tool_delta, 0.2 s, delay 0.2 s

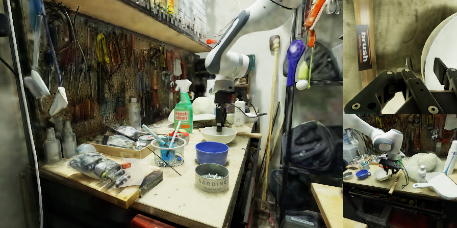R 210 214 801, -14 95 -29, -43 -32 -85, 36. Camera 253, 0 17 99, 100 2 0

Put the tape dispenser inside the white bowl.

R478539426506498512540
